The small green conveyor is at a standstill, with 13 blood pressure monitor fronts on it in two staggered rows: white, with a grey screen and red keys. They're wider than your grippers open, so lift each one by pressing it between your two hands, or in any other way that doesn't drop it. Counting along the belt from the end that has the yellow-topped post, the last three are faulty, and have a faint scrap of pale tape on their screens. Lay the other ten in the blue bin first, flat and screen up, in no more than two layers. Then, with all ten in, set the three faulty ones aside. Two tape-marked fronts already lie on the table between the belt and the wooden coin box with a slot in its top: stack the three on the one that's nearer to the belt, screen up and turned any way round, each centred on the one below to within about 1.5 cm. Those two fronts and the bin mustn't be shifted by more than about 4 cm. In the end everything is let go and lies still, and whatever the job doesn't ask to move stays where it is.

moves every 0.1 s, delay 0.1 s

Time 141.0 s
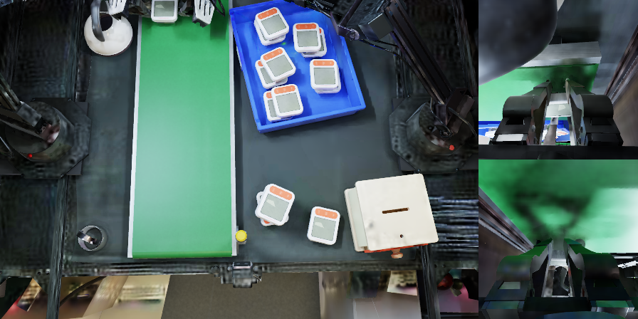C575 R465731409428570505494501400010 L448732408552585495508501600014

R496498496 L516495502501500498500
R491496491500500502500 L518493499501501497500
R487487487500499503500 L515485497501502496500
R483478482500498504500 L513478495501503496500
R484466481500498503500 L513463495501503496500
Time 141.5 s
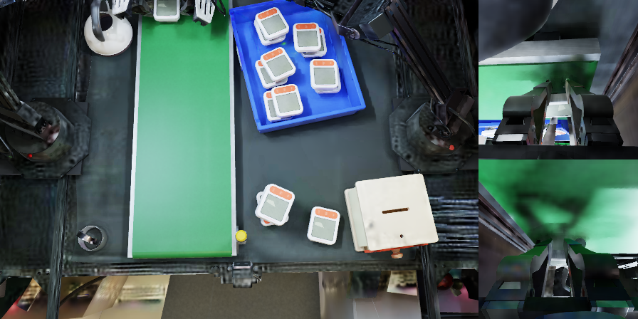C575 R465730410429570505493501400010 L448731408553585495507502600014

R485452482500498503500 L514451496501503496500
R492444477501498503500 L519445489502503496500
R498442470501499502500 L525443480502504495500
R508455454501501501500 L532457464503506495500
R516472441501502500500 L538472450502507494500
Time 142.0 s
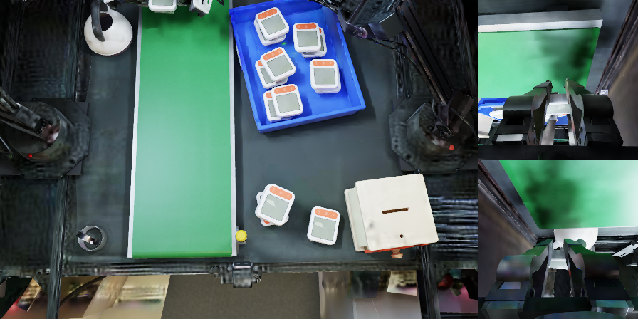C575 R467714405429570507491500400010 L451715404555583495507502600014

R521484433501502499500 L541484439501507494500
R523490430501502499500 L541490434500506494500
R525493430500503499500 L541491433500506494500
R526494431500503499500 L541492432499506494500
R526495432501503499500 L541492433499506494500
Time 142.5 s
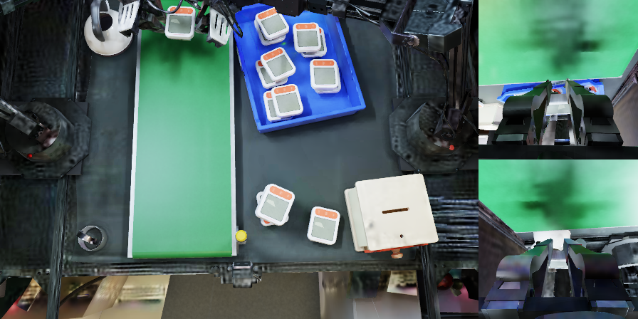C575 R480711380433574511485500401010 L464712380558581491514500599014

R526495433501503499500 L540492433500506494500
R526496433501502500500 L540491433500505494500
R526497434501501500500 L540491434500505495500
R526497435501501501500 L540491435500505495500
R526497436502501501500 L539490436500505495500
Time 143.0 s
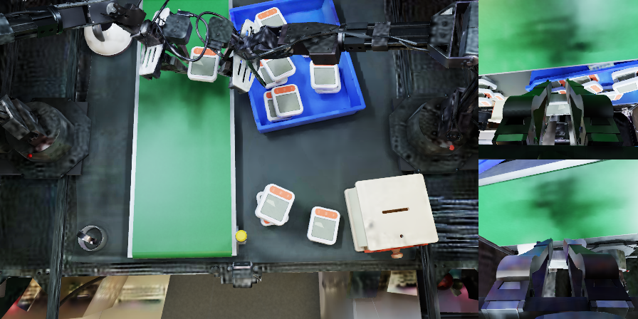C575 R494711353437576514477499403010 L478713354560579487521501598014

R525497436502501501500 L539491436500505496500
R526499437502501500500 L540490437501505496500
R527500439503501500500 L541489439502505496500
R529501442503501500500 L543488441502505495500
R529501444504501500500 L543487442502505495500
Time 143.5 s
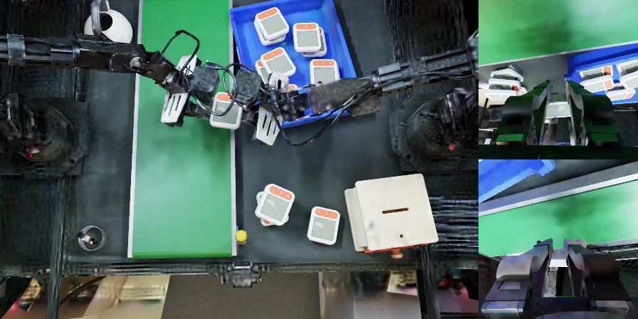C575 R507710324438577517471498404010 L490713326558579482527502596014

R529502444504501500500 L544487442502504495500
R528502445504502500500 L544487443502504495500
R528503446504503500500 L544485442502505495500
R527503449504503501500 L543485444502505496500
R524504452504503501500 L543485444501505496500
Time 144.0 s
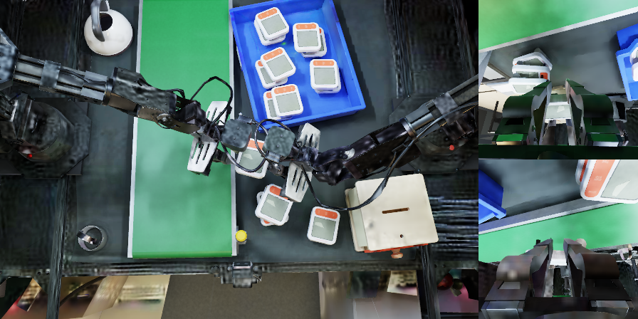C575 R521710297439577520466498406010 L505713301556580479533501594014

R519508462505503501500 L537489453501504496500
R513512469505503501500 L531493461501503496500
R505516483505503501500 L524497475500502496500
R501519492504502500500 L519499484500501495500
R497515501504501500500 L515495492500500495500
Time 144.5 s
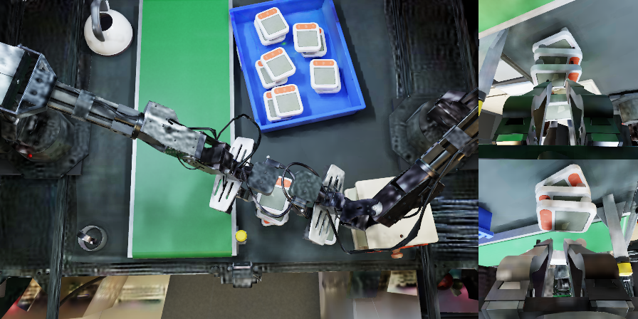C575 R529714282439576523463498407010 L513717286553582478537501593014

R496510505504500500500 L514490496499500494500
R495506506504500501500 L513485498499499494500
R495506507503501500500 L513484499499499494500
R495506508504501500500 L513484499499500494500
R495506508504501500500 L513484499499500494500
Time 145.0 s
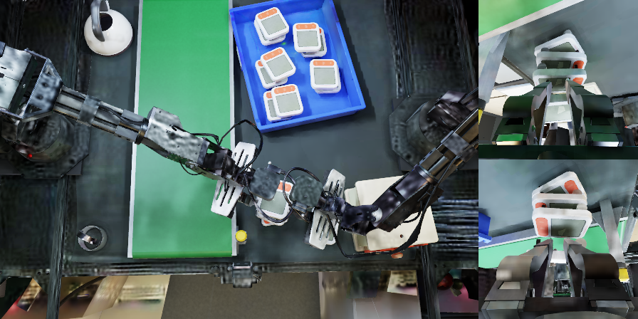C575 R529714281439576523463498407010 L513718286553582478538500593014

R495506508504501500500 L513484499499499494500
R495506508503501500500 L513484500499499494500
R495506508504500500500 L513484500499499494500
R494510506504504500500 L513483498499503494500
R495515503504508500500 L513483497499506495500
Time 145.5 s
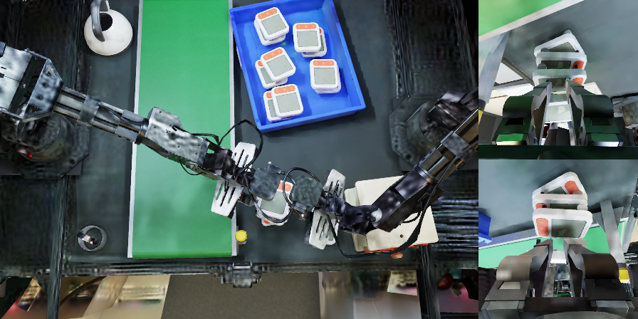C575 R529715281439576523463498407010 L513718285553582478538500592014

R494516504504507500500 L514485497498505495500
R494515507504503500500 L513488498498501495500
R496514507504501500500 L512492499499499495500
R497513507503501500500 L511493500499499495500
R502510502503500499500 L507494503500500497500
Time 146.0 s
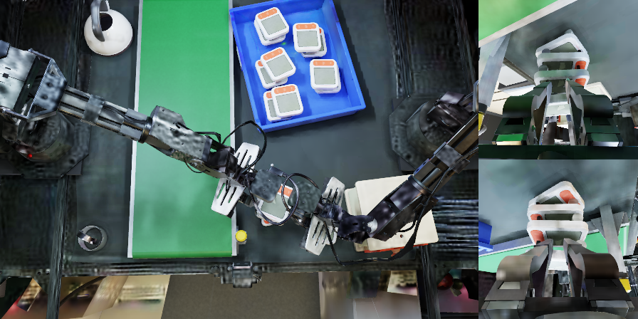C575 R529719279441576526457497410010 L514720285552582475543501590014

R508507498503498498500 L502496507500499499500
R511500497503496498500 L495492509500497498500
R514494496503494498500 L489488510500495498500
R511483498503495499500 L493472508500496497500
R507476502503498499500 L499460504501499496500
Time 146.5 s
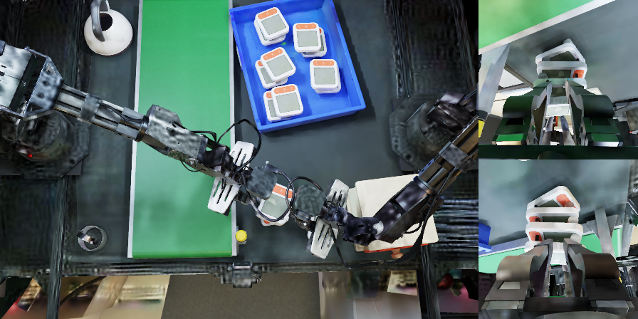C575 R532716277441577523461498408010 L510719287551583477539501592014

R506464502503499499507 L500448503501500496500
R506454499502499500507 L501436502500500496500
R517454493501499500520 L491433506499500495519
R527458488501500500516 L480436511499500495519
R535464484502499500526 L473444516499499495528
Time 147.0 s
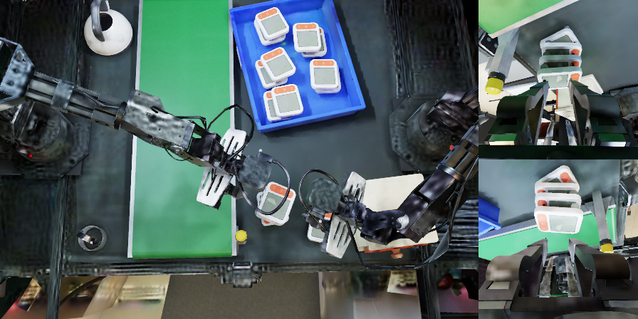C575 R538697276441577524461498408030 L505700289551583477540501591031

R538469483503499500519 L467454519500499497518
R531477487503499500519 L473466519500499497518
R523483490502500501510 L479473515500499498509
R511492496502500501506 L489483510501499498505
R504498498 L496490507
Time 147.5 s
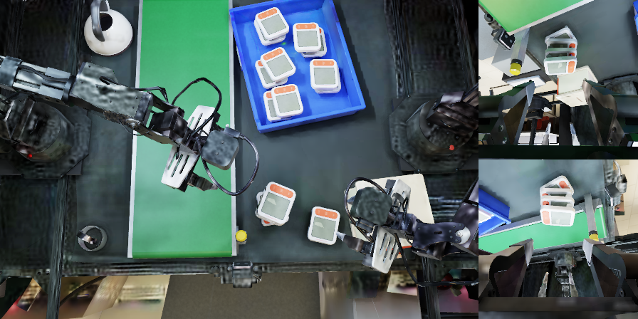C575 R550686271441577524462499408056 L493688294552582476540501592057

L501493505
R499502500 L502493503
R499502500 L503494503
R499502500 L503494503
R499502500 L502494503
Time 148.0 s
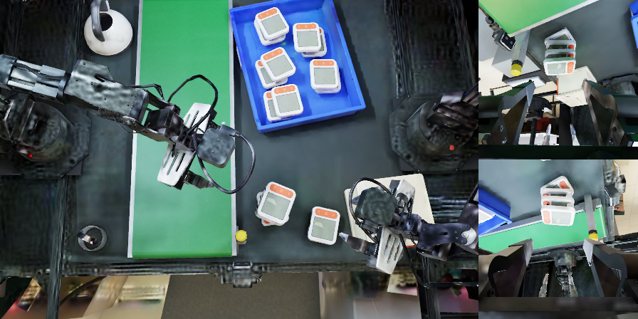C575 R551686271441577524462499408057 L493687294552582477540500592057

R499503499 L502495501
R499503499 L502497501
R500503500 L502498501
R500502500 L501498501
L501498501
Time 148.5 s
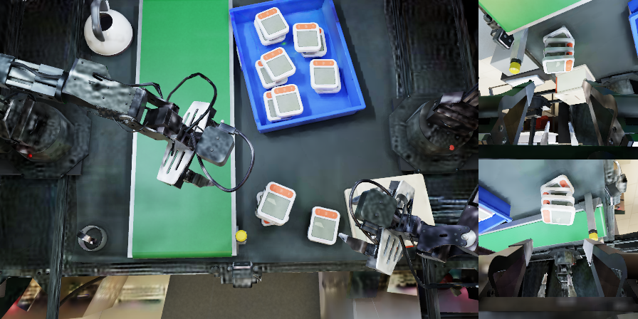C575 R550686270440576525462500407057 L493687295553582477540500592057

hold
hold
hold
hold
hold
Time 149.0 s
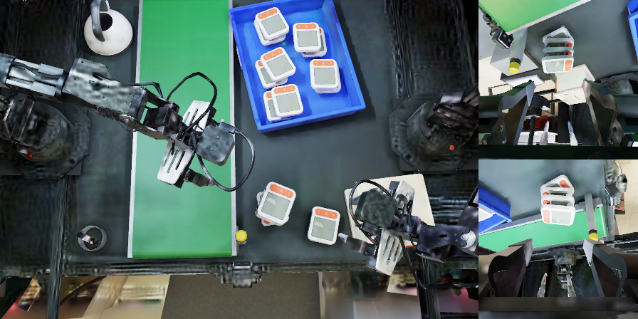C575 R550686270440576525462500407057 L493686295553582477540499592057

hold
hold
hold
hold
hold
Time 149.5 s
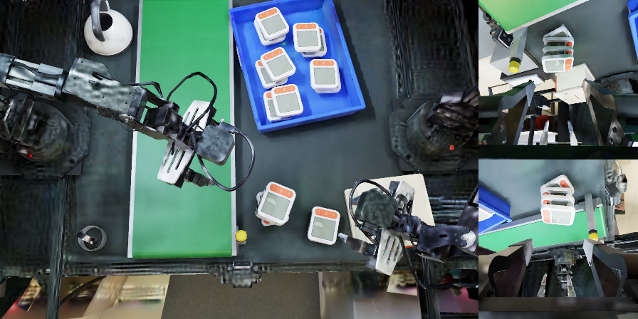C575 R550686270440576525462500407057 L493686295554581477540499592057

hold
hold
hold
hold
hold
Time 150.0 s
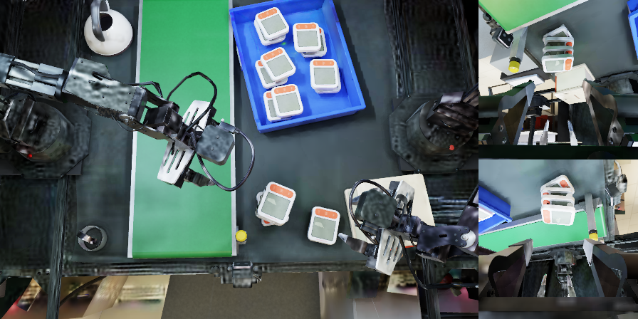C575 R550686270440576525462500407057 L493686295554581477540499592057

done
